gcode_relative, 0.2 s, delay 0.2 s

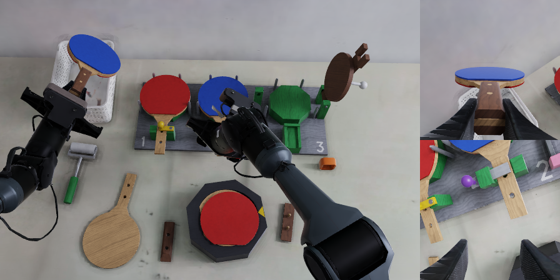R 407 -46 142, 32 22 -92, -33 -89 -33, 45. L 478 255 223, 96 -10 -26, -23 -82 -53, 24. Camera -2 -50 946, 46 2 -89, 4 -100 0

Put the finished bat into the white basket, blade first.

T1 G91 G1 X-5.9 Y-14.5 Z-7.6 A-1.3 B1.4 C0.8 S46.4
T2 G91 G1 X3.1 Y8.4 Z-4.3 A-0.7 B0.2 C1.2 S0.0
